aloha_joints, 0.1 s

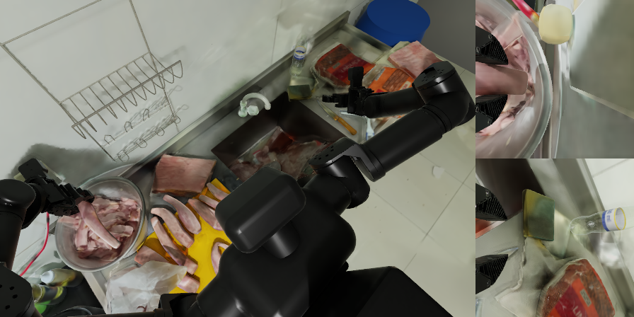R joints -34 -120 90 -106 -121 -15 1, 276 -725 143, 64 -34 -69, -54 -84 -8, 42. L joints 51 138 38 -77 151 51 30, 549 327 212, 27 1 -96, 2 -100 0, 38. Camera 7 115 1033, 33 -31 -89, -69 -72 0
[0.890, 2.402, 0.657, -1.349, 2.642, 0.886, 0.522, 0.36, -0.593, -2.086, 1.564, -1.849, -2.109, -0.257, 0.012, 0.40]

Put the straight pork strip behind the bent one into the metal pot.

[0.919, 2.401, 0.656, -1.354, 2.626, 0.860, 0.510, 0.00, -0.593, -2.086, 1.564, -1.849, -2.109, -0.257, 0.012, 0.40]
